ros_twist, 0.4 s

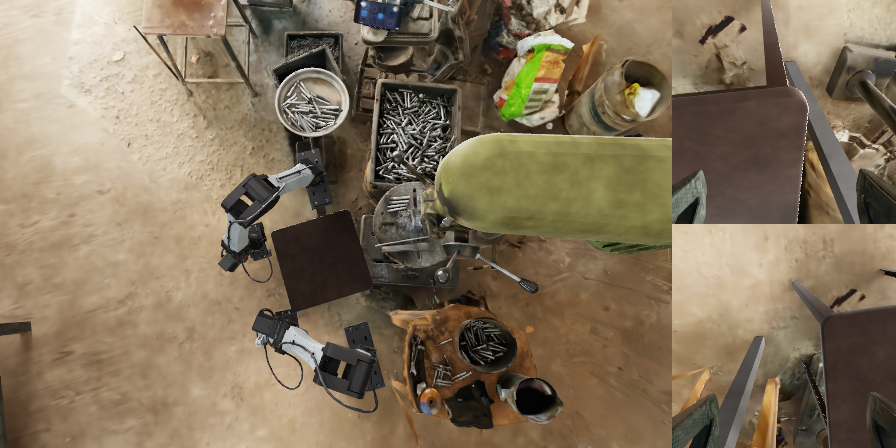R -216 -164 322, -9 1 -100, 9 100 0, 80. L -238 165 233, 24 17 -95, -3 99 17, 79. Camera -40 -110 1666, 5 18 -98, 96 -26 0

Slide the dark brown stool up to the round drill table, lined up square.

right_twist: {linear: {x: 0.000, y: 0.000, z: 0.000}, angular: {x: 0.00, y: 0.00, z: 0.00}}
right_gripper: {position: 0.080}
left_twist: {linear: {x: 0.001, y: -0.001, z: -0.001}, angular: {x: 0.00, y: 0.00, z: 0.00}}
left_gripper: {position: 0.080}
